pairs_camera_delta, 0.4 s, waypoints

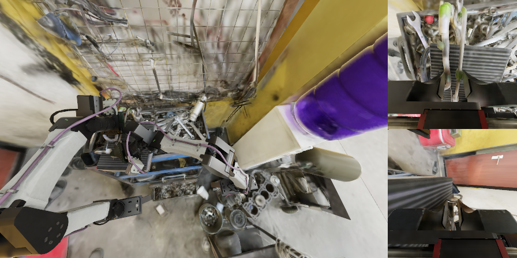R -352 118 546, -81 59 3, -33 -40 -86, 25. L -367 2 608, -7 -10 99, 100 -2 7, 45. Camera 731, 8 -42 -90

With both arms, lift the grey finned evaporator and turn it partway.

R: position x=+3 y=-18 z=-41 rotation rx=+1.2 ry=-3.2 rz=+1.0 grip=-25 | L: position x=+8 y=-31 z=-43 rotation rx=+4.5 ry=+0.6 rz=+0.1 grip=-45
